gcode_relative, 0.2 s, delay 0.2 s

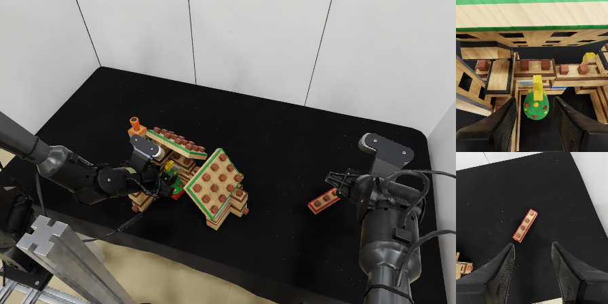R 253 -333 233, 64 -6 -77, -15 -99 -5, 46. L 238 99 107, 70 -17 -69, -25 -97 -1, 46. Camera -133 -193 736, 60 20 -77, 32 -95 0

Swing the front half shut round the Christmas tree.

T1 G91 G1 X6.1 Y6.4 Z-3.4 A1.4 B1.7 C0.1 S46.4
T2 G91 G1 X-2.2 Y-0.4 Z10.9 A-0.8 B-1.5 C-0.3 S45.9
